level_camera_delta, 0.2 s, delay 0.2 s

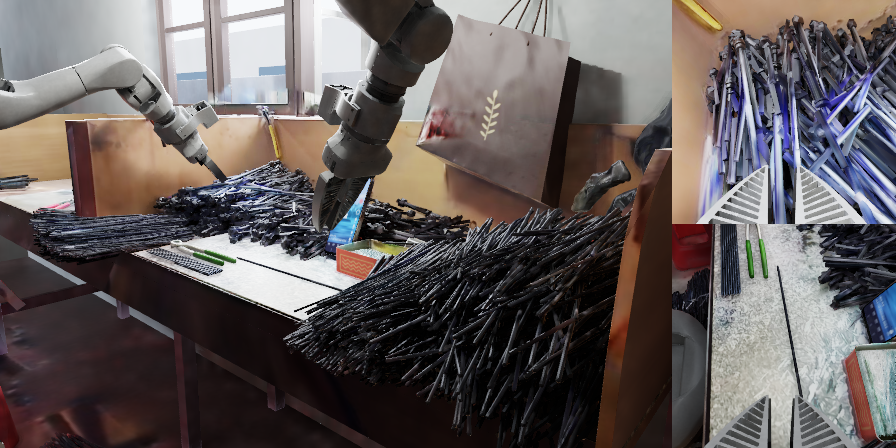R -17 186 843, -33 85 41, 78 0 63, 17. L -311 187 1413, 34 67 66, 61 38 -70, 19. Camera 314, 0 22 98, 100 0 0

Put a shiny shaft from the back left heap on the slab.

R500500500500500500501 L499506506500500500499
